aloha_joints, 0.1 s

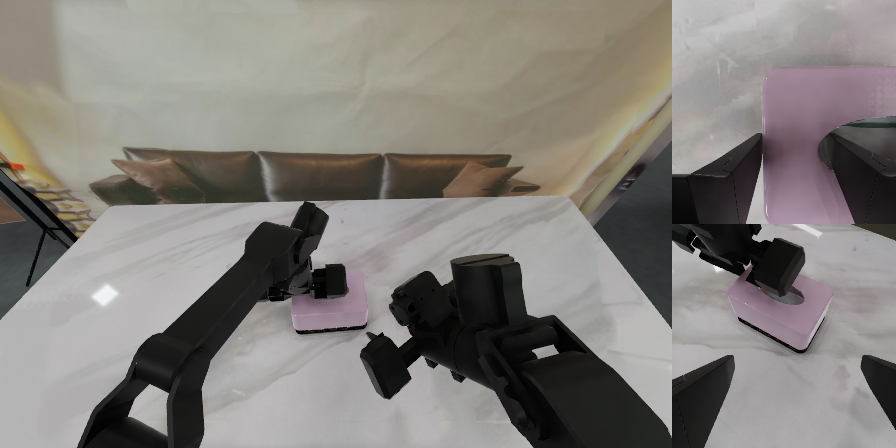R joints 12 78 64 -33 -16 -17, 358 -98 206, 59 41 -70, 57 -82 0, 85. L joints -20 130 117 -61 -7 -23, 480 67 93, 29 2 -96, 6 -100 -1, 42. Camera 157 -10 617, 71 0 -70, -1 -100 -1
[-0.354, 2.262, 2.036, -1.073, -0.127, -0.402, 0.49, 0.208, 1.357, 1.121, -0.579, -0.286, -0.291, 0.99]

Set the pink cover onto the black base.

[-0.356, 2.263, 2.022, -1.059, -0.131, -0.406, 0.45, 0.208, 1.357, 1.121, -0.579, -0.286, -0.291, 1.00]
